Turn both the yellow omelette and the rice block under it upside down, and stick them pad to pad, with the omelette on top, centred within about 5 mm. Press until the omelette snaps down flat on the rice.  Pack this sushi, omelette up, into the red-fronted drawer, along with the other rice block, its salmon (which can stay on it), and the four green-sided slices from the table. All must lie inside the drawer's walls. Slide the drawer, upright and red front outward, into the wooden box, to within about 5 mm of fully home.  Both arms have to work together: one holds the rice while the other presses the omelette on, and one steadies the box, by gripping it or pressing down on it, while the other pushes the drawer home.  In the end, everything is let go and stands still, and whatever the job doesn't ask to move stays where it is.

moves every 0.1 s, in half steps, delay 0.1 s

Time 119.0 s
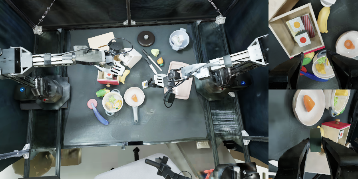C576 R517719307427568497432427490021 L474712324504599510588502452044

R430450490494504570490 L589456443504600492509
R436456492494504564490 L589456445507598490507
R450464493495504552490 L585458447507590490510
R462470496496502540490 L581460451507584488507
R478482497497502522490 L564482464507560490500
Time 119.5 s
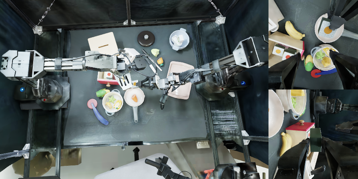C576 R504710305405531497469405494021 L491704314513599506535501406056

R488488497497502512490 L550504473504540492500
R494492496 L531508486502520494500
R496492498 L520500493500508496500
R496492498 L514494497
R496494500 L512494497
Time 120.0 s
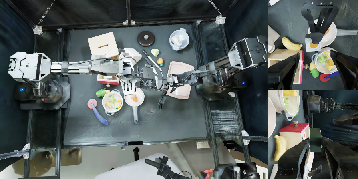C576 R502708305403522497478403495021 L500704310518598505507504400059

R496494500 L510494497
R498494500 L510494497
R498496500 L508496498
R498496498 L504496498
R496494500
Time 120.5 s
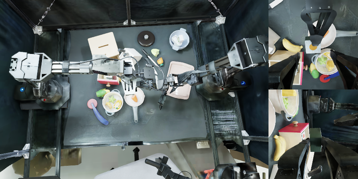C576 R502708305402522497478402496021 L501703310519598504506503400059

hold
hold
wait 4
L504510500502500496500
L506522506502500494500
L504536506502500494500
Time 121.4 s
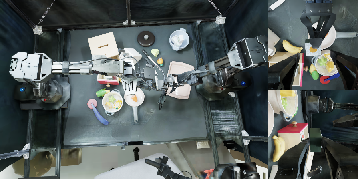C576 R501707305402521497479402496021 L502703309521598505505504400059

L502542508
L502538506
L500534506
L496526506
L494518506
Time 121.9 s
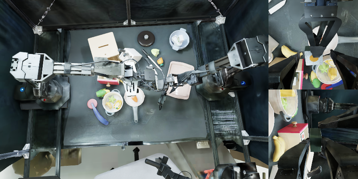C576 R501707305402521497479402496021 L504709310525597505505504400059

L492514506
L492512504
L492510506
L492512506
L494508504
L496506502
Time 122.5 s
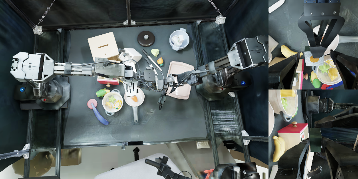C576 R501707305402521497479402496021 L504711310524597505505504400059

hold
hold
hold
hold
L500500500502500498460
L500500500502500500460
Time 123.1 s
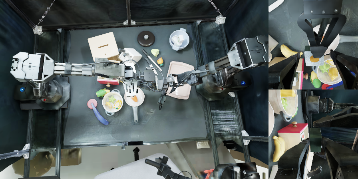C576 R501707305402521497479402496021 L503712310523597506505505400053

L502496498500500498460
L502496500500500498465
L500496500500500500466
L500496498500500500466
L500496498
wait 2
L502496500
hold
L502496500
hold
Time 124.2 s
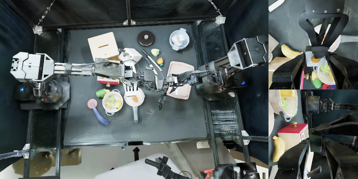C576 R501707304402521497479402496021 L503712310523597506505505400036

hold
R502502500500500500520
R502504500500500498520
R502502500500500500515
hold
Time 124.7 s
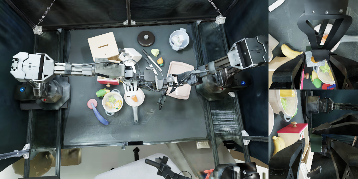C576 R501707305402521497479402496038 L503711310523597506505505400036

hold
hold
hold
R532496502 L472508498500496500490
R560488505 L444512499498494500490
R566468530487512489500 L418512535492454506490
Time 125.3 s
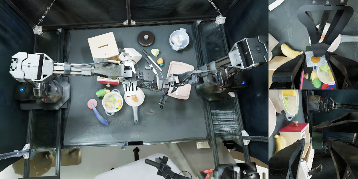C576 R504707305402521498479402496039 L501712311523597506507505400036

R561456554473524480500 L406510573487414511490
R543452581452538471500 L404512599485392515490
R528452600438546466500 L402514605487390515490
R516444605426548468500 L404514597489392515490
R510438603418546471500 L405514591491392516490
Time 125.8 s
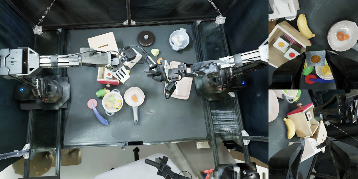C576 R514698321410541510463412531039 L482713325512599509570498428036

R509440595419538477486 L409520583493398514490
R507440583423530484486 L415528577493406514490
R503448560440520491482 L441548547495442510490
R499460544454514493488 L465564522498474508490
R495474522474506499494 L482550503500496506490
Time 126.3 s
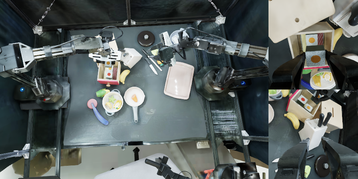C576 R516688341421561505466450579018 L467717340500600509599501488036

R494484508488502501500 L486534497500500506490
R494488504 L486524497498500508490
R494490502 L486520497498500508490
R494490504 L486518497498500508490
R494490504 L486518495498500506490
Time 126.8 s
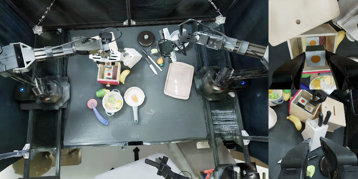C576 R516687343422562501467457584015 L467720341500600509599501489036

R496492504 L488516495
R498496502 L494508498
L498504500
L498504500
hold
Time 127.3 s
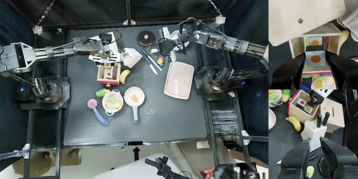C576 R516686343421562501467457584015 L465722340498600508599503489035

hold
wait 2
L500510506502504500490
L497522510504506498490
L499532514506508498490
L501538514506506498490
